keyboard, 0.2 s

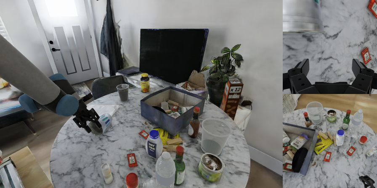R -258 451 526, 47 87 -17, 83 -50 -24, 71. Camera 551, -2 46 89, 100 5 0

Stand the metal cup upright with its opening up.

> a22 r8 w9 i5 j1
